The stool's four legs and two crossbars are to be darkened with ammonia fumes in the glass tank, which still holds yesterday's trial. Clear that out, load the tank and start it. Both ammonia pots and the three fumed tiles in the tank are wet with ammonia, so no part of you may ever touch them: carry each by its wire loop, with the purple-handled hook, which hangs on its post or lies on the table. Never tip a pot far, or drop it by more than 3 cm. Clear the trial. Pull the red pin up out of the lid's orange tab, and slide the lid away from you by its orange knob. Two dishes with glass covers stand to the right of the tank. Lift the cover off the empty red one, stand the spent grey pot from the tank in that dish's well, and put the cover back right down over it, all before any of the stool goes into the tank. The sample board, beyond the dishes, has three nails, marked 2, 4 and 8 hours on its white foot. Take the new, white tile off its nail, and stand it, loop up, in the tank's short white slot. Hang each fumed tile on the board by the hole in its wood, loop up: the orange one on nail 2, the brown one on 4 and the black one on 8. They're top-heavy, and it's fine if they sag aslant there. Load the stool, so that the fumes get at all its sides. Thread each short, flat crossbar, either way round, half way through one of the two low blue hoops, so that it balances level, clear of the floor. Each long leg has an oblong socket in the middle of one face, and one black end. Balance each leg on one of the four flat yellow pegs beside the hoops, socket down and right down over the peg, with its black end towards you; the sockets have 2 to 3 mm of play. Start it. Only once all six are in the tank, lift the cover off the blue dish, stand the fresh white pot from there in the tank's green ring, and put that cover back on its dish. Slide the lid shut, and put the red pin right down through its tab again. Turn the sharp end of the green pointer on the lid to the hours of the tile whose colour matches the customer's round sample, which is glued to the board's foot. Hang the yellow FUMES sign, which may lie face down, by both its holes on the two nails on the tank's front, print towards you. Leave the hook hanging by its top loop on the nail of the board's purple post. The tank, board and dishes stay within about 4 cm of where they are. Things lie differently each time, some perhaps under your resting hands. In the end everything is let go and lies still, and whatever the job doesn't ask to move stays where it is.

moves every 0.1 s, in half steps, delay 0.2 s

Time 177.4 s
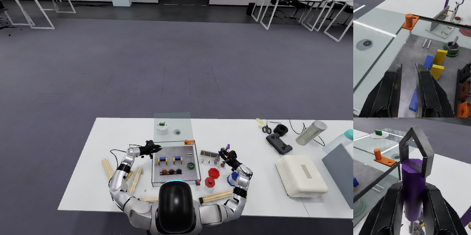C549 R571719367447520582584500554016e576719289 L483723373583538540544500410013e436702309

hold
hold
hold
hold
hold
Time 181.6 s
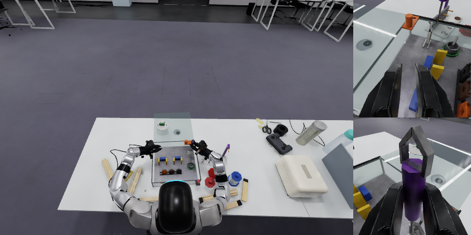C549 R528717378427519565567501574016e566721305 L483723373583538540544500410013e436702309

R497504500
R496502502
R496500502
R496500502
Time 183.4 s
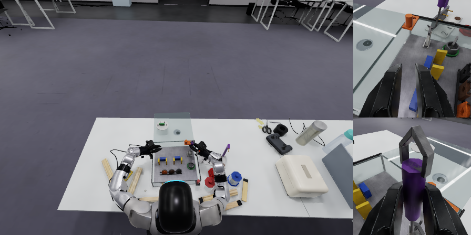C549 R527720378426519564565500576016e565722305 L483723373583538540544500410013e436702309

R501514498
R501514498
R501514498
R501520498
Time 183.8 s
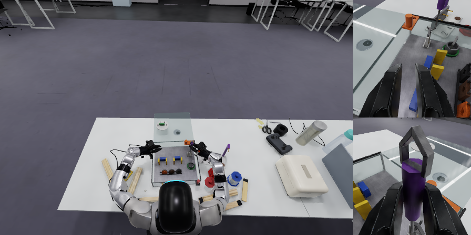C549 R527721378425519564565500576016e565722304 L483723373583538540544500410013e436702309

R501522498
R501518496
R501510493
R500506484
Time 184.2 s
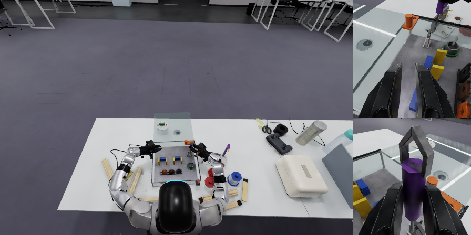C549 R527724378425519564565500576016e564723304 L483723373583538540544500410013e436702309

R500502479
R503502479
R503498487
R505498488
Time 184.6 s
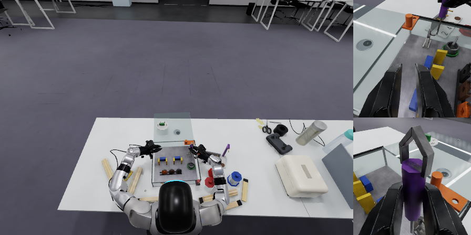C549 R527725376425519563565500576016e565724302 L483723373583538540544500410013e436702309

R505500485
R506500481
R504500483
R505500488
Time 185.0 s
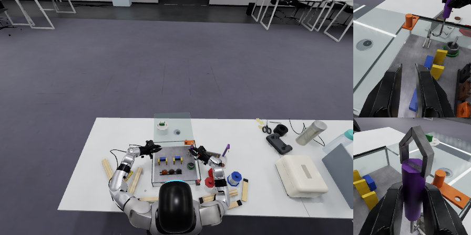C549 R527725373425519563565500576016e566725300 L483723373583538540544500410013e436702309

R504500495
R504502498
R504502498
R504502498
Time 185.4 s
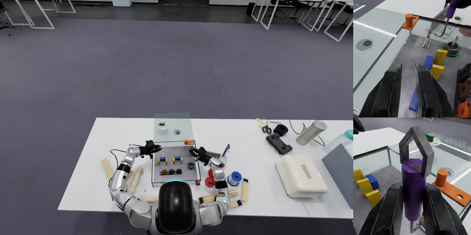C549 R527724372425519563565500576016e566725298 L483723373583538540544500410013e436702309

R504502498
R504502498
hold
hold
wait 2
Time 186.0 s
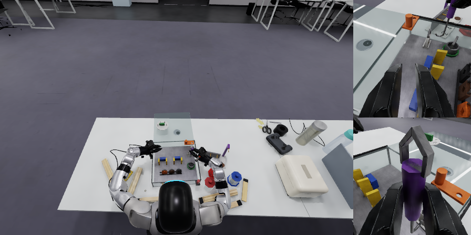C549 R527725372425519564565501576016e566725298 L483723373583538540544500410013e436702309

R498470499
R498440499
R496438471499500502490
R497458442496504502490
R496478446
R496492446500512500490
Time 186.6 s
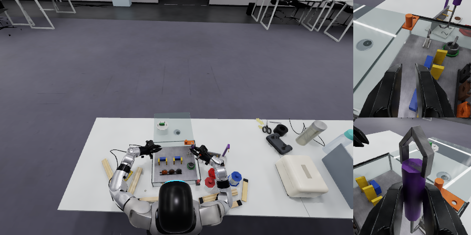C549 R528717369426519564566501575016e568723298 L483723373583538540544500410013e436702309

R498506443500522500490
R498506456500518500490
R499512470504522498490
R501528480503526500490
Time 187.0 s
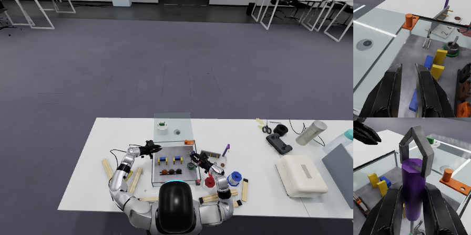C549 R527716358431520570571503570016e568727290 L483723373583538540544500410013e436702309

R500536479503526500490
R498518490504516498490
R495516496504508498490
R496520499
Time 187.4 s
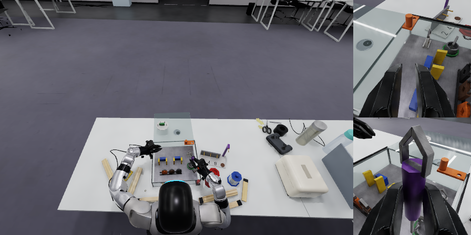C549 R527721354442520579581502559016e564731282 L483723373583538540544500410013e436702309

R497524500e507496480
R497522500e507494485
R497522500
R494522498
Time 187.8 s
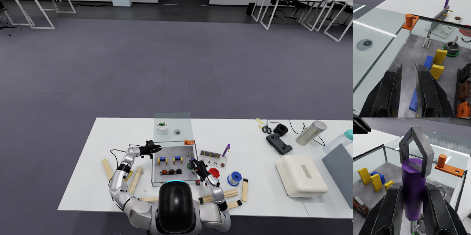C549 R527723354444519581582500557016e564732278 L483723373583538540544500410013e436702309

R497522500
R496518499
R496512499
R497508497
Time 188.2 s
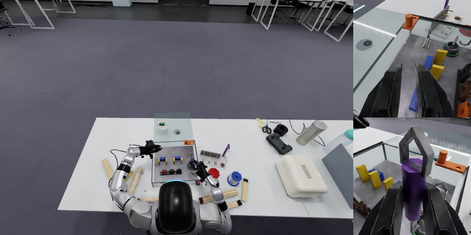C549 R527726354444519581582500557016e564731276 L483723373583538540544500410013e436702309

R497506497
R498506499
R498504499
R498504499
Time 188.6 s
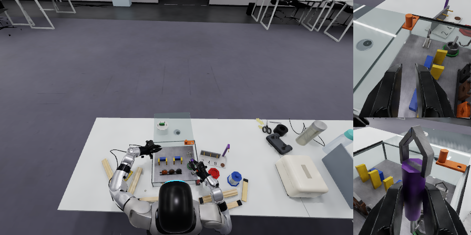C549 R527727354444519581582500557016e564731276 L483723373583538540544500410013e436702309

hold
hold
hold
hold
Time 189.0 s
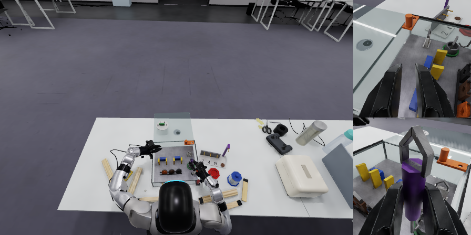C549 R527727354444519581582500557016e564731276 L483723373583538540544500410013e436702309

R502500504
R506498508
R507496514
R507496516
R504498517
R504500517
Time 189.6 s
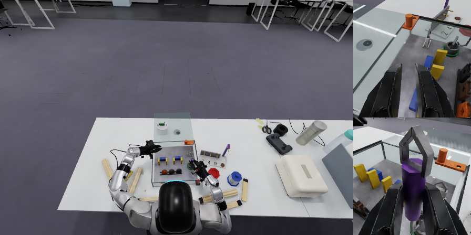C549 R528727355444519581582500557016e564731277 L483723373583538540544500410013e436702309

R504500517
R504502517
R504498511
R502496507
